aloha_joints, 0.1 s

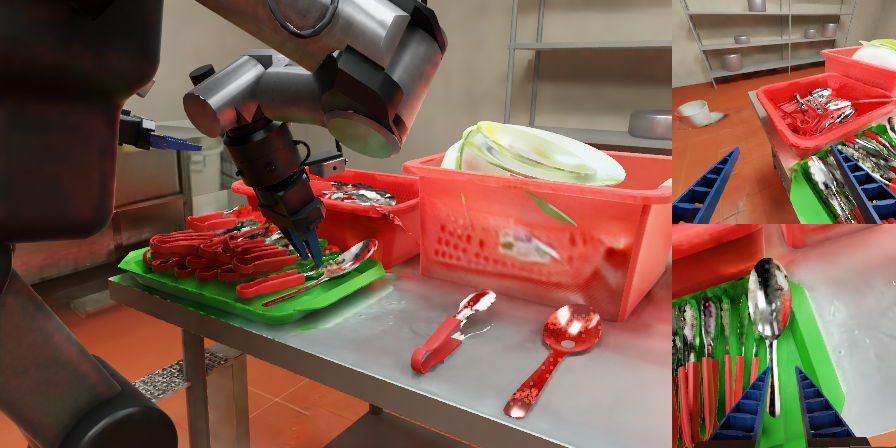R joints -55 -40 76 -125 -24 93 11, 323 -70 71, 46 1 -89, -8 -100 -5, 29. L joints 29 11 28 -130 -97 -45 -34, 342 318 203, 94 -24 -25, -25 -97 1, 101. Camera -234 -723 352, 66 71 -26, 73 -68 0
[0.508, 0.196, 0.484, -2.277, -1.687, -0.791, -0.598, 1.00, -0.965, -0.703, 1.329, -2.177, -0.424, 1.626, 0.188, 0.28]

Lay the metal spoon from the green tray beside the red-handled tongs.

[0.508, 0.196, 0.484, -2.277, -1.687, -0.791, -0.598, 1.00, -0.971, -0.686, 1.330, -2.161, -0.427, 1.631, 0.187, 0.28]
